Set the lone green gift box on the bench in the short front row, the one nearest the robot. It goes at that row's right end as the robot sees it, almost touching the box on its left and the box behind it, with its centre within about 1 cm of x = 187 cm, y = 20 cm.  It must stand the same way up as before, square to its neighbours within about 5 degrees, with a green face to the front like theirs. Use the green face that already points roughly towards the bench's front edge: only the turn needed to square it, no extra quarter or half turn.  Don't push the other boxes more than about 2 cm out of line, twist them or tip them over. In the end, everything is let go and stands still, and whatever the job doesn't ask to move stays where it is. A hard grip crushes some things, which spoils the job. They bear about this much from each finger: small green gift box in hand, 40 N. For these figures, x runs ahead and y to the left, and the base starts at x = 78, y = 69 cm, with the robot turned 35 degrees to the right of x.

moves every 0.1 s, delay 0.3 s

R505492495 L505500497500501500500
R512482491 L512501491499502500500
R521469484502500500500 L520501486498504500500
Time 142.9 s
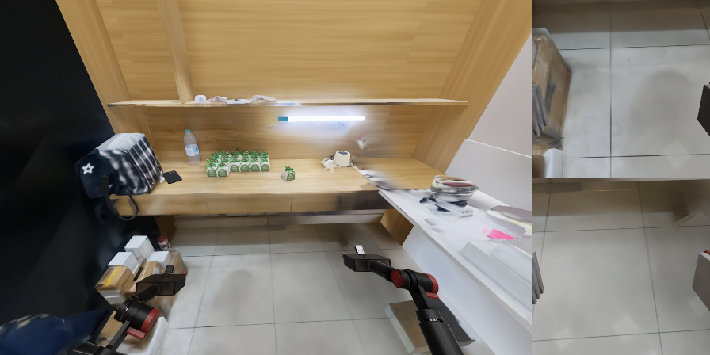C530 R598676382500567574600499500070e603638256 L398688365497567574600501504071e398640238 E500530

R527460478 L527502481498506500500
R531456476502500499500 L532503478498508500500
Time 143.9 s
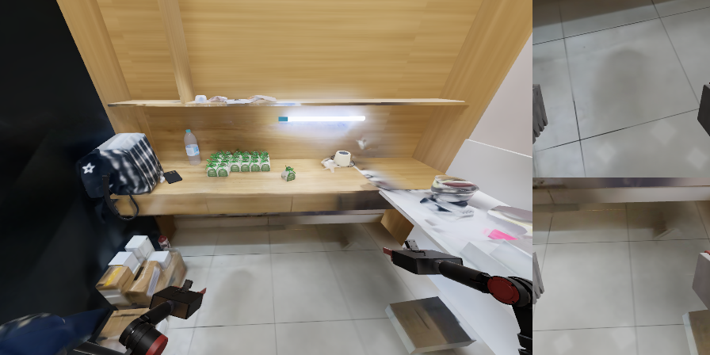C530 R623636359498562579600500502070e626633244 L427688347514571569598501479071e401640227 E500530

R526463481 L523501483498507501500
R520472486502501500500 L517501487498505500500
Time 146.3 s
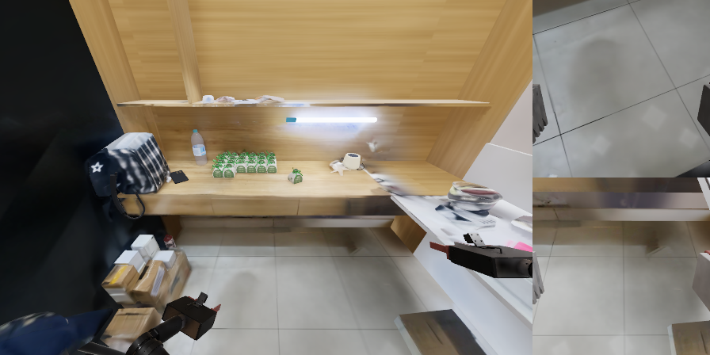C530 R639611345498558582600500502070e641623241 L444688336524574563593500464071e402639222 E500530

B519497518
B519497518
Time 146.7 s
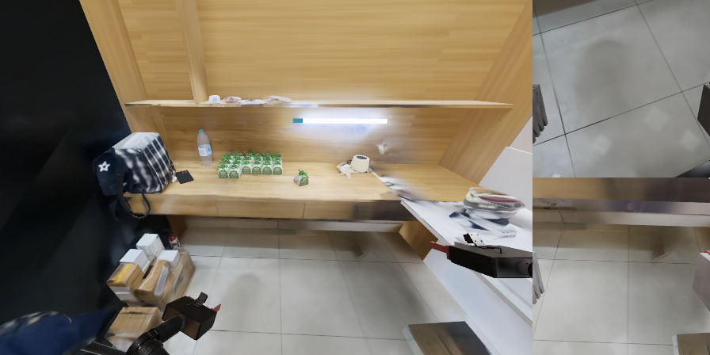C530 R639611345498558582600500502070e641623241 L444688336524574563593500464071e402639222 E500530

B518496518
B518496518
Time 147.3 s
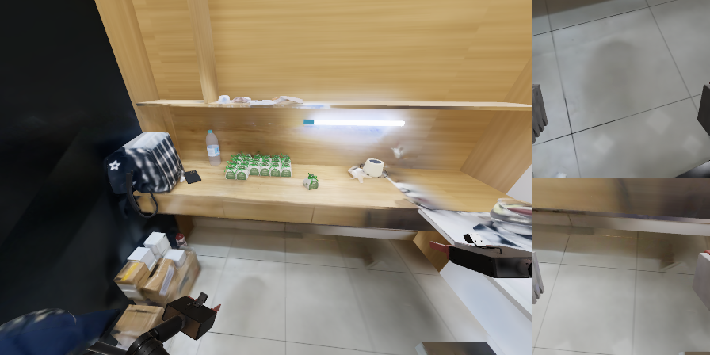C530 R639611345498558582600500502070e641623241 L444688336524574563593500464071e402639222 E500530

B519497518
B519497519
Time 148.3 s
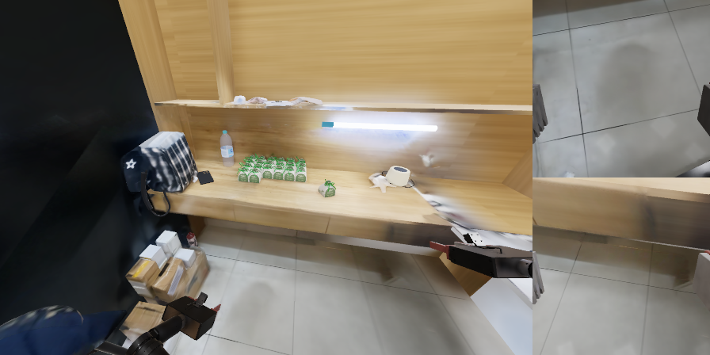C530 R639611345498558582600500502070e641623241 L444688336524574563593500464071e402639222 E500530

B519499519
B519499519
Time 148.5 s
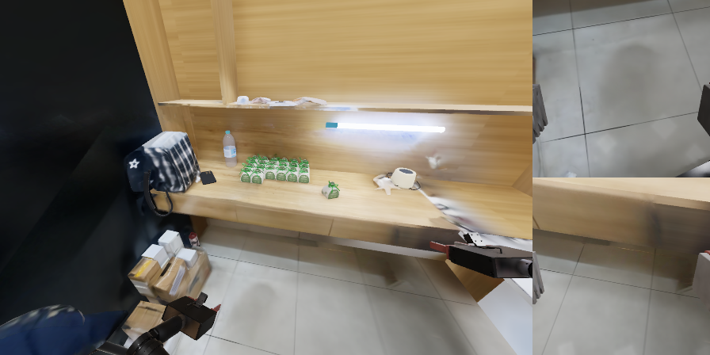C530 R639611345498558582600500502070e641623241 L444688336524574563593500464071e402639222 E500530

B519498519
B519498518
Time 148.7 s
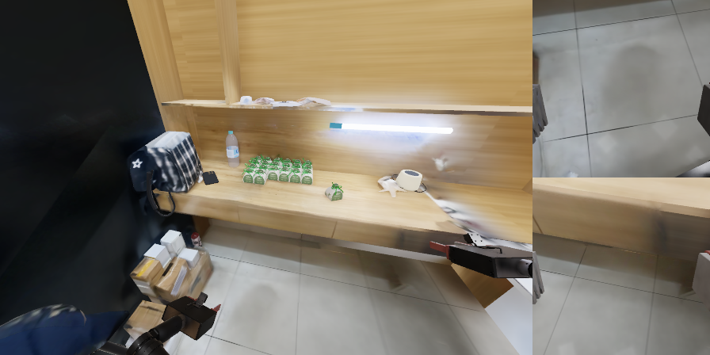C530 R639611345498558582600500502070e641623241 L444688336524574563593500464071e402639222 E500530

B519498518
B519498518
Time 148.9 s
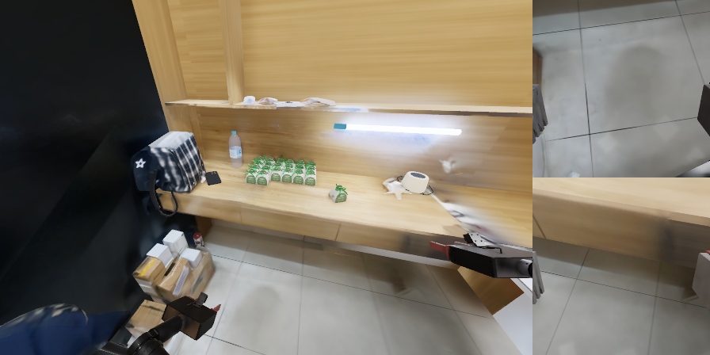C530 R639611345498558582600500502070e641623241 L444688336524574563593500464071e402639222 E500530

B519498518
B519498518
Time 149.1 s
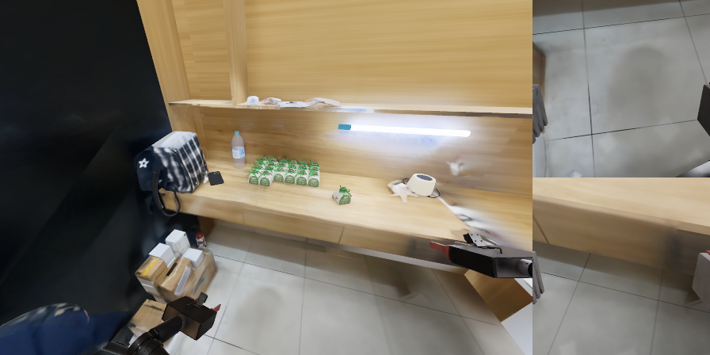C530 R639611345498558582600500502070e641623241 L444688336524574563593500464071e402639222 E500530

B519498518
B519499518
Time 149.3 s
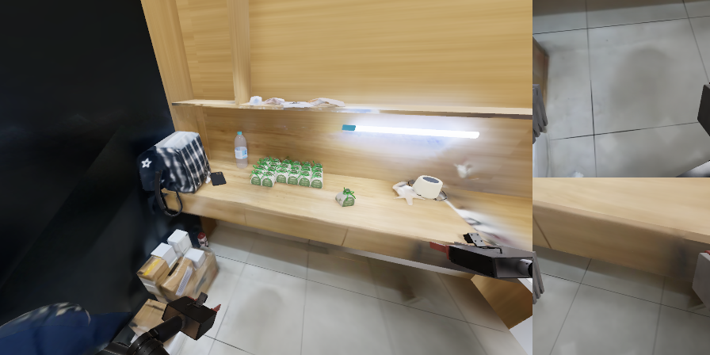C530 R639611345498558582600500502070e641623241 L444688336524574563593500464071e402639222 E500530

B519499518
B519499518
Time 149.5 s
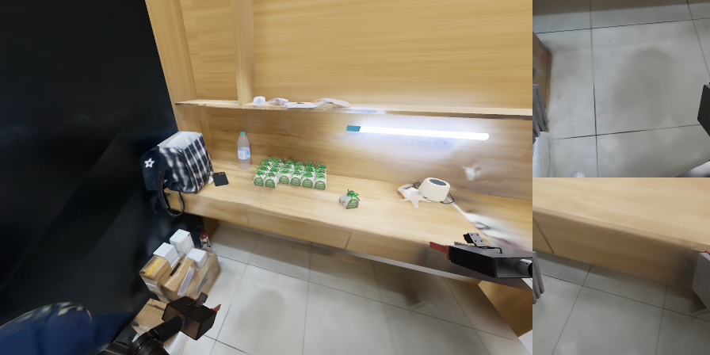C530 R639611345498558582600500502070e641623241 L444688336524574563593500464071e402639222 E500530

B519498518
B519498519
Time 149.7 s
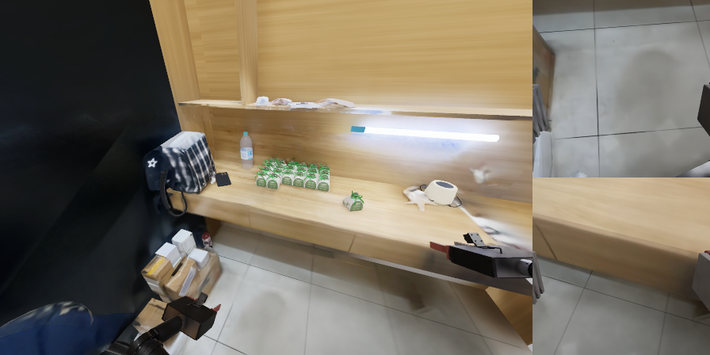C530 R639611345498558582600500502070e641623241 L444688336524574563593500464071e402639222 E500530

B519498519
B519498518
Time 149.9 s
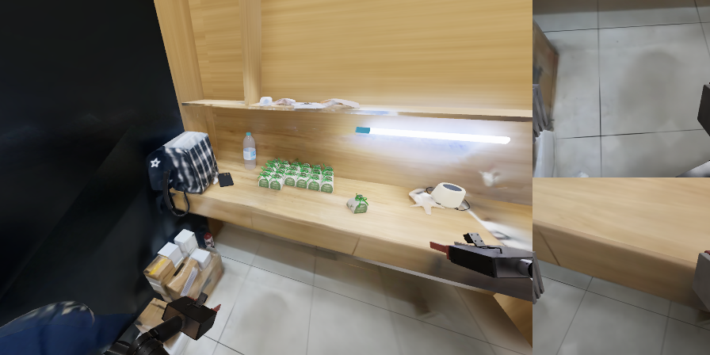C530 R639611345498558582600500502070e641623241 L444688336524574563593500464071e402639222 E500530

B519498518
B519498518
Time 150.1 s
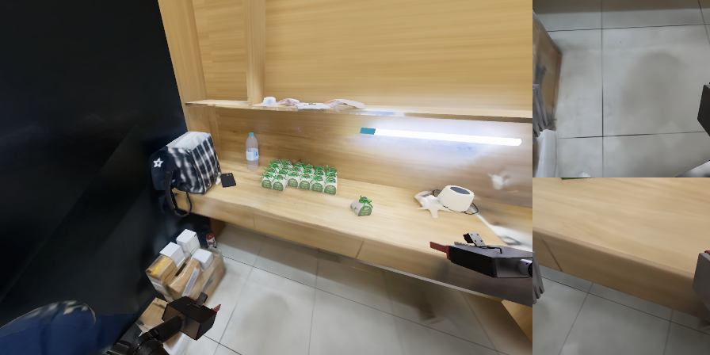C530 R639611345498558582600500502070e641623241 L444688336524574563593500464071e402639222 E500530

B519498518
B519498518
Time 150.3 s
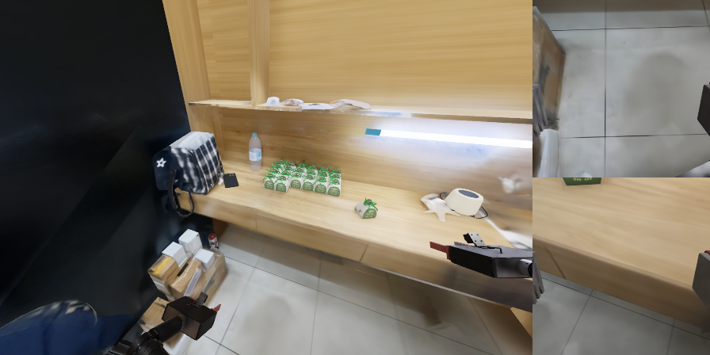C530 R639611345498558582600500502070e641623241 L444688336524574563593500464071e402639222 E500530

B519498518
B519498518
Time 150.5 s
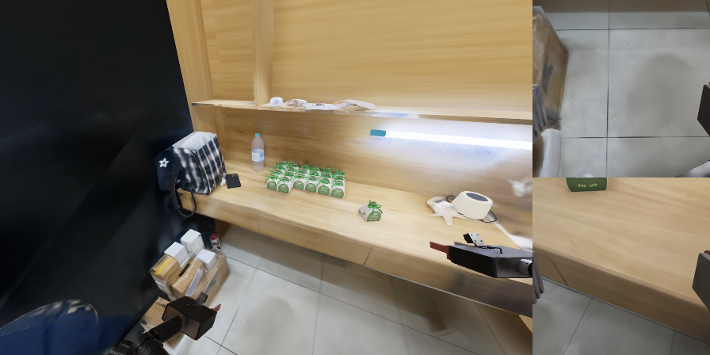C530 R639611345498558582600500502070e641623241 L444688336524574563593500464071e402639222 E500530

B519498518
B519498519
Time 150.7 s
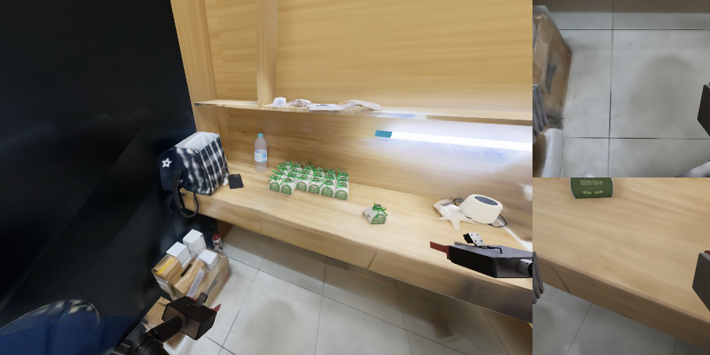C530 R639611345498558582600500502070e641623241 L444688336524574563593500464071e402639222 E500530

B519498519
B519498519
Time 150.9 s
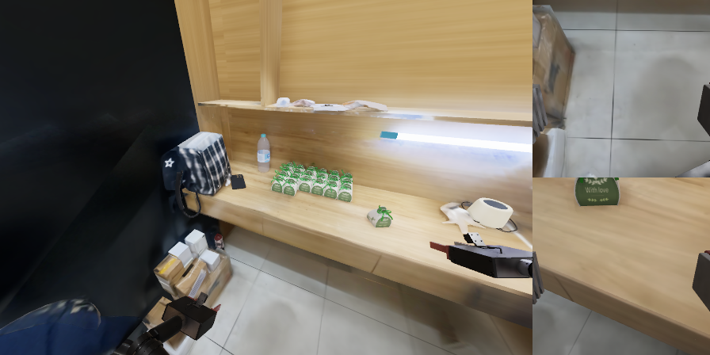C530 R639611345498558582600500502070e641623241 L444688336524574563593500464071e402639222 E500530

B519498518
B519498518
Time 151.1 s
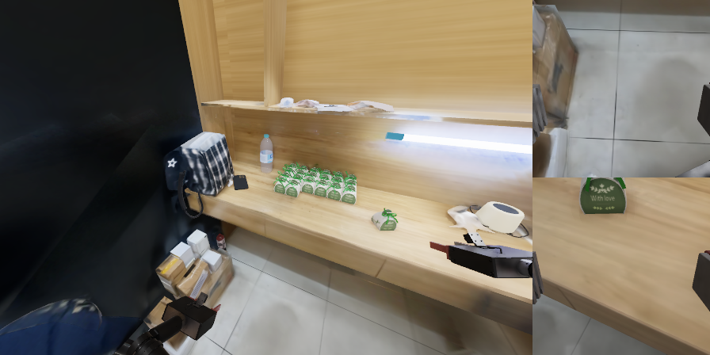C530 R639611345498558582600500502070e641623241 L444688336524574563593500464071e402639222 E500530

B519498518
B519498518
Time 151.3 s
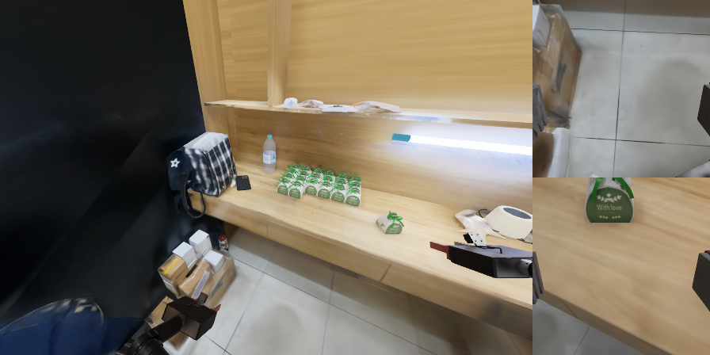C530 R639611345498558582600500502070e641623241 L444688336524574563593500464071e402639222 E500530

B519498518
B519498518
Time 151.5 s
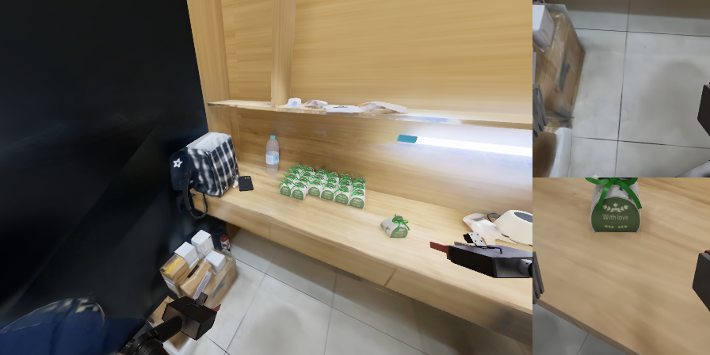C530 R639611345498558582600500502070e641623241 L444688336524574563593500464071e402639222 E500530

B514499513
B509499508
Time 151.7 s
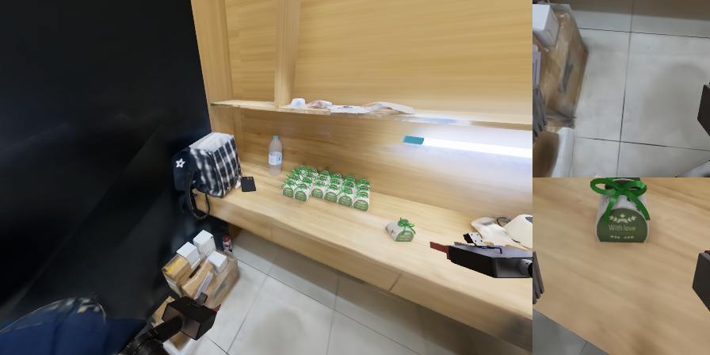C530 R639611345498558582600500502070e641623241 L444688336524574563593500464071e402639222 E500530

hold
hold
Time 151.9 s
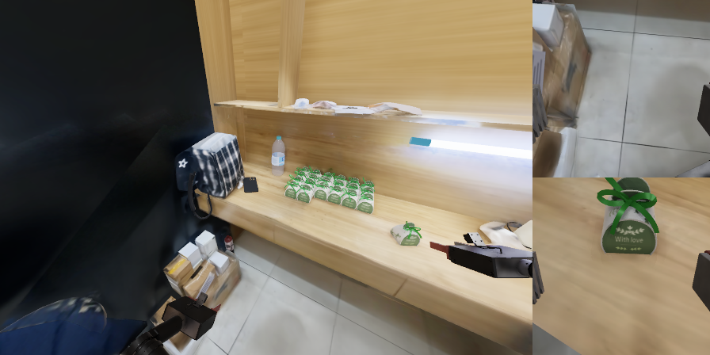C530 R639611345498558582600500502070e641623241 L444688336524574563593500464071e402639222 E500530

hold
hold
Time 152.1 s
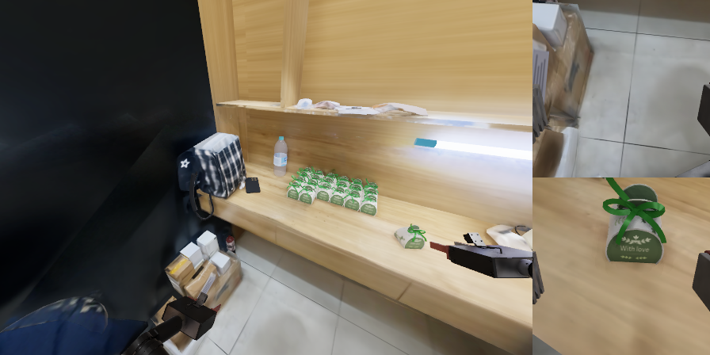C530 R639611345498558582600500502070e641623241 L444688336524574563593500464071e402639222 E500530

hold
R503505511
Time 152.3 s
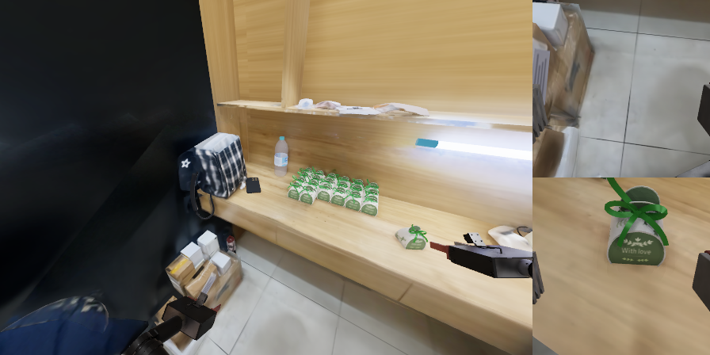C530 R639611345498558582600500502070e641623241 L444688336524574563593500464071e402639222 E500530

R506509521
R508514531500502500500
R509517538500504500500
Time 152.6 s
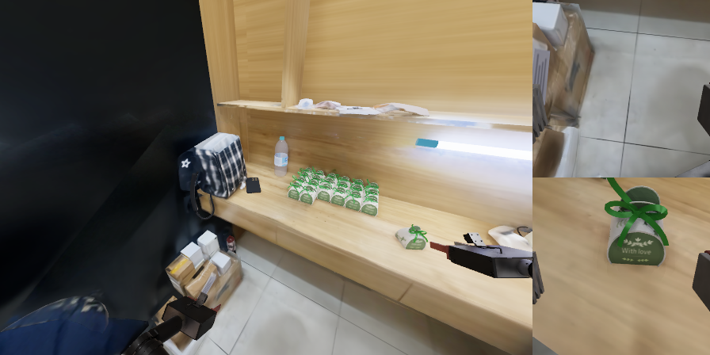C530 R640611346498558582600500502070e641623241 L444688336524574563593500464071e402639222 E500530

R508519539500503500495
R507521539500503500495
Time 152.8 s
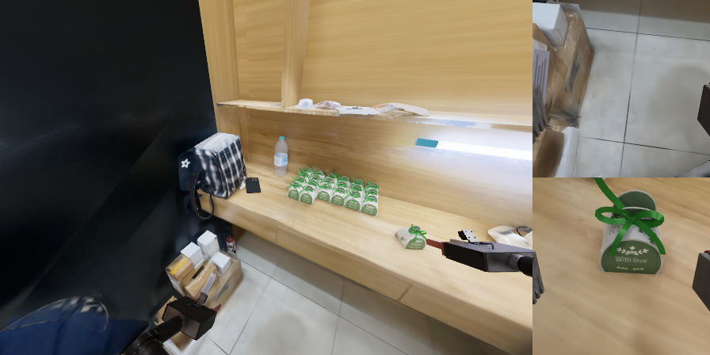C530 R642614351499558582600500501070e641624244 L444688336524574563593500464071e402639222 E500530

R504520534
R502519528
